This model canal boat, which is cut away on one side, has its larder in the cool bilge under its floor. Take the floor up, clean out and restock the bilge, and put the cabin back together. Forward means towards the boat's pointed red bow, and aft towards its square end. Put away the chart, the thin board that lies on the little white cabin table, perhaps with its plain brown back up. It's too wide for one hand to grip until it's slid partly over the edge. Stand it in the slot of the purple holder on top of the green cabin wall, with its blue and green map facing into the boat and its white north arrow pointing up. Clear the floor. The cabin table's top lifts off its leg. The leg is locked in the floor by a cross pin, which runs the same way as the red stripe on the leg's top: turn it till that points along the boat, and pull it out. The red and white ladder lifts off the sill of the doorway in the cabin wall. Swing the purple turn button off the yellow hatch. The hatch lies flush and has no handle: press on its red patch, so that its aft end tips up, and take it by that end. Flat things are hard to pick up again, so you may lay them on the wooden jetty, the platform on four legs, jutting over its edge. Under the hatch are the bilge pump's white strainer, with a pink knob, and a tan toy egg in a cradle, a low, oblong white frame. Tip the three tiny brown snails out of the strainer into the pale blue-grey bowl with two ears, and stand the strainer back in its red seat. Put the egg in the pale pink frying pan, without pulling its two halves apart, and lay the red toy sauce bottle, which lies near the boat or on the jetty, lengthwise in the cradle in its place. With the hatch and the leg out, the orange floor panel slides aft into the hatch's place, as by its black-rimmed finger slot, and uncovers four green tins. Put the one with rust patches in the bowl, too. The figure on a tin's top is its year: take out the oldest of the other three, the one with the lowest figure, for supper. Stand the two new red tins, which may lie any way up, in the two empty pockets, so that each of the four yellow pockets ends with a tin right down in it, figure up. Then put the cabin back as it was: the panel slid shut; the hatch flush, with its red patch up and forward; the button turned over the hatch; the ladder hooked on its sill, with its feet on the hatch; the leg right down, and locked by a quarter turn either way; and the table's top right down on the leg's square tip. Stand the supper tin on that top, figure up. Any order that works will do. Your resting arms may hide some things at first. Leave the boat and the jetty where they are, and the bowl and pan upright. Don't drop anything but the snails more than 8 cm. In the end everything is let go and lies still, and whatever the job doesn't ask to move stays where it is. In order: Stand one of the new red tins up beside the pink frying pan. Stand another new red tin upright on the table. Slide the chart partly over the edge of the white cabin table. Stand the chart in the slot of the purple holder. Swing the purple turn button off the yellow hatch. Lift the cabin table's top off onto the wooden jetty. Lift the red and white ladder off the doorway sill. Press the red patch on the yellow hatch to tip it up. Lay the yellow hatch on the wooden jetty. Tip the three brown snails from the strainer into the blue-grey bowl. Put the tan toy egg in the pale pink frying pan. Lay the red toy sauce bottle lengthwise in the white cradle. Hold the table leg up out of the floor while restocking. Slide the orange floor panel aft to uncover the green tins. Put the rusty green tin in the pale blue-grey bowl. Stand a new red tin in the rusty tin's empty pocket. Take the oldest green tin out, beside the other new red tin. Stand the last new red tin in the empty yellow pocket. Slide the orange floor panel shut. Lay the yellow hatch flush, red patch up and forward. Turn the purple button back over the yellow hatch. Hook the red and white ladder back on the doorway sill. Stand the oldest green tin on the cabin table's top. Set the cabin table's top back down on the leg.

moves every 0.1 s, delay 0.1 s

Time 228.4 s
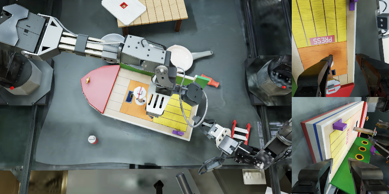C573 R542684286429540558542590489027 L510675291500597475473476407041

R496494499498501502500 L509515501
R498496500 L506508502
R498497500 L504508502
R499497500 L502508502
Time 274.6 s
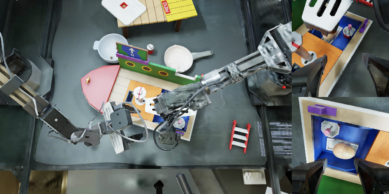C573 R525687298519596522598481498051 L500680281580553527532500405062

R497495502488441488500
R498495502488441488500
R499494502488441488500
R499494502488442488500
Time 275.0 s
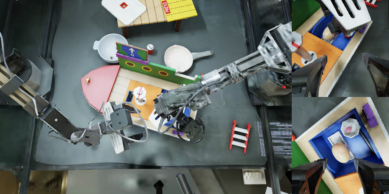C573 R524688298518596521565472570051 L500680281580553527532500405062

R500498503492464493500
R501501504497486498500
R500503505
R499500505
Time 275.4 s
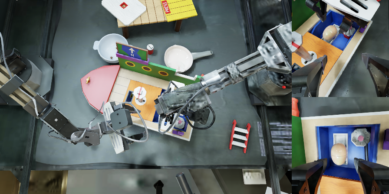C573 R524690297518596521529474592051 L500680281580553527532500405062

R500500505
R501502506
R500504506
R500505506
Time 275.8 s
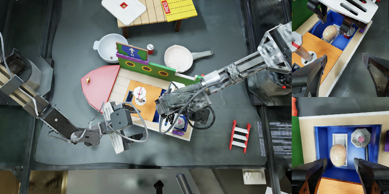C573 R525691297518596521528475593051 L500680281580553527532500405062

R500503506
R500501507
R500500506
R500500506
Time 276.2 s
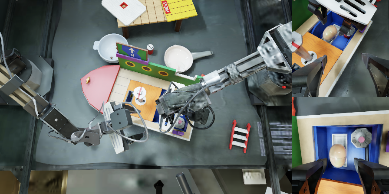C573 R525692298517596520528475593051 L500680281580553527532500405062

R500500506
R500500506
R500499504
R500499502
hold
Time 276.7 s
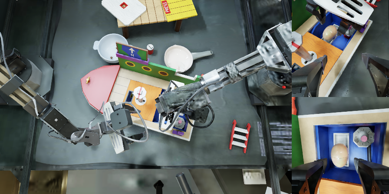C573 R525693299517596521529475592051 L500680281580553527532500405062

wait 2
R502506502500500500495
R502512502500500500495
R502511501
R502511501
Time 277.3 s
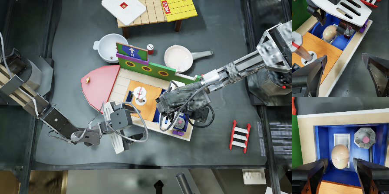C573 R525694299517596521529475592047 L500680281580553527532500405062

R501512502
R501513502
R501510501
R501509501
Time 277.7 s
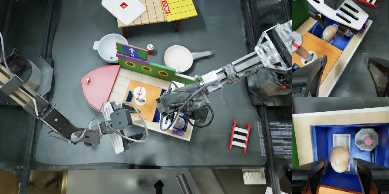C573 R525697300517596521529475592047 L500680281580553527532500405062

R501510501
R502511501
R501508501
R501505500
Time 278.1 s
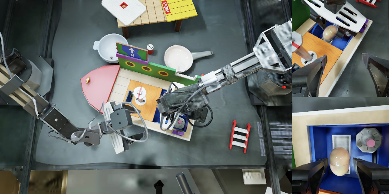C573 R526700300517596521528475593047 L500680281580553527532500405062

R501504500
R500503500
R500503500
R500503500
R500502500
hold
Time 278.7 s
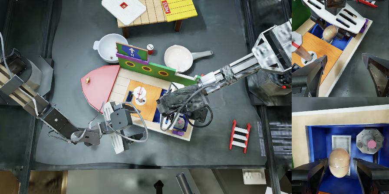C573 R526701300517596521528475593047 L500680281580553527532500405062

R500501500500500500489
R500501500500500500489
R500500499500500500493
R501500499500500500495
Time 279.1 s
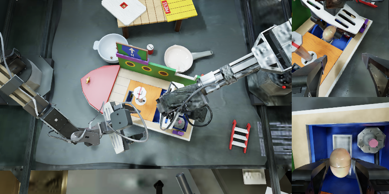C573 R526701301517596521529474592041 L500680281580553527532500405062

R501500499500500500495
R501500499500500500495
R501500499500500500505
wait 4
R500493499
R499487498
R497477497
R494467495
R492452494499504504500
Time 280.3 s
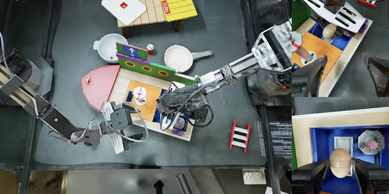C573 R527699301520595522529473592041 L500680281580553527532500405062

R492441494498509506500
R493433495496515509500
R494432497495518510500
R495431501494520511500
